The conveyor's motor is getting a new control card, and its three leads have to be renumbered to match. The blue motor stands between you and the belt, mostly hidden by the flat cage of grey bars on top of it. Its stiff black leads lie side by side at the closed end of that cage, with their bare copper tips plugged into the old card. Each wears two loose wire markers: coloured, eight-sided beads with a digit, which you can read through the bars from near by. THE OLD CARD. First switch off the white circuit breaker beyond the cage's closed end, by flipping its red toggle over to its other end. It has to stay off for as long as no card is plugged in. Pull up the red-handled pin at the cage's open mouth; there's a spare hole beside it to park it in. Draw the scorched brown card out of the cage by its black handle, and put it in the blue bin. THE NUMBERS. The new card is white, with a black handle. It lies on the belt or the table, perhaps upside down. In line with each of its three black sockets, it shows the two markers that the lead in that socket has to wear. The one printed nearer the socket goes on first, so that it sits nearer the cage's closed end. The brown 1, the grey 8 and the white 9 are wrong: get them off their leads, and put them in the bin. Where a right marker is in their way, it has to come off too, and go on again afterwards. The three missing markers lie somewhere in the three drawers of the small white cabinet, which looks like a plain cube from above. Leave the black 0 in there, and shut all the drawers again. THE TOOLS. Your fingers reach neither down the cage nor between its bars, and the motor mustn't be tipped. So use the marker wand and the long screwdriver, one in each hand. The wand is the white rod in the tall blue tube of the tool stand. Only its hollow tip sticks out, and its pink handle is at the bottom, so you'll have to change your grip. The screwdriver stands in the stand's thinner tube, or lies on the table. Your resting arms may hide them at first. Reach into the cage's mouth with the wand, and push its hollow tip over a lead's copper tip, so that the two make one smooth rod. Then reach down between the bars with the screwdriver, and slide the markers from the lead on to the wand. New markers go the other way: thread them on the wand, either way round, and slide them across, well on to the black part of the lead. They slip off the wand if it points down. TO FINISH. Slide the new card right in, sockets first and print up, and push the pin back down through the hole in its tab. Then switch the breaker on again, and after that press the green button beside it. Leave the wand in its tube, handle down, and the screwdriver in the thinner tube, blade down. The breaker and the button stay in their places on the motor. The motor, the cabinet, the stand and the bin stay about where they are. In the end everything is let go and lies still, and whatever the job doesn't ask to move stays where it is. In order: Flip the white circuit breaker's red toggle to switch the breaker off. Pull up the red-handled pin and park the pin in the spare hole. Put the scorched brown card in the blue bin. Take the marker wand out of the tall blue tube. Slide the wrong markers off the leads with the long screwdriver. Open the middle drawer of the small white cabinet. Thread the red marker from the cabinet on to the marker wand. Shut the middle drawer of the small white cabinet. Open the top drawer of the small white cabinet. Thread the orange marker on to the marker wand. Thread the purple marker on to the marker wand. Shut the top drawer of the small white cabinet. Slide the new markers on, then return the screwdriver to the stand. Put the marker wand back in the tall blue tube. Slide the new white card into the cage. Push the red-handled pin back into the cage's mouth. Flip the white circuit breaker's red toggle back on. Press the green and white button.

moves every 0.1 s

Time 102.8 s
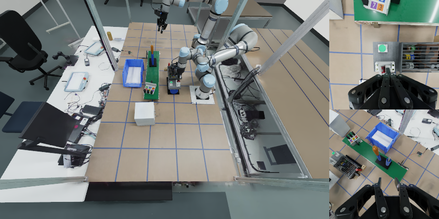C561 R496662574478596481439502579045 L544714457500600500496500600000

R507499486499480501500 L501499494
R507499486499480501500 L501499493
R506499486499480501500 L501499493
R507499486499481501500 L501499493
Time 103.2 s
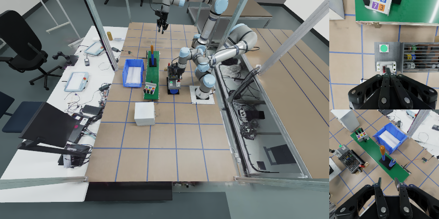C561 R497662571481595476427502568045 L544714456500600500496500600000

R507499486499481501500 L501499493
R507499486499481501500 L501500494
R507499486499481501500 L501500496
R506499487499483501500 L500494498
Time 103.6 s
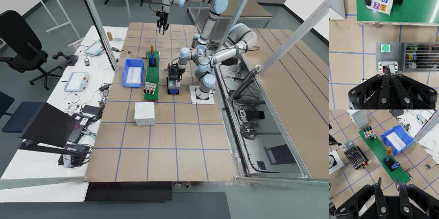C561 R499662568484595473417502556045 L544714454500600500496500600000

R505499489500485500500 L500488499
R504499490500487500500 L500482500
R504500492500488500500 L499479500
R504500491499487501500 L497478499500500500538
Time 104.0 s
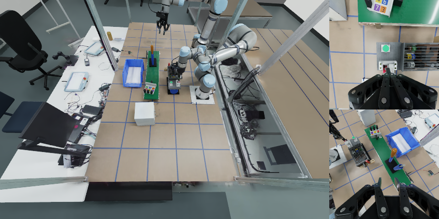C561 R500662566487595471411502546045 L544711454500600500496500600000

R505500490499485501500 L495478498500500500538
R505499489499485501500 L492479496500500500538
R505499490499486501500 L489480495500500500538
R505499490499487500500 L487482494500500500524
